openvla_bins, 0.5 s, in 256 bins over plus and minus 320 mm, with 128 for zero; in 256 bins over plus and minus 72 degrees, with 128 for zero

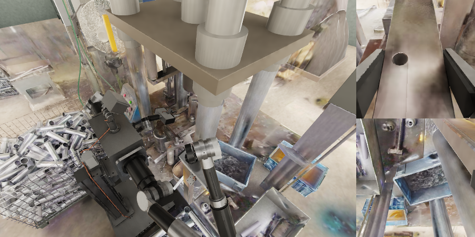R 97 247 716, 22 52 82, -62 -58 53, 82. L -12 -41 1376, 74 -17 65, 61 58 -55, 38. Camera 1238, 0 -69 -73

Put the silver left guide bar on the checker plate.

128 128 128 128 128 128 254 102 110 132 148 137 93 0
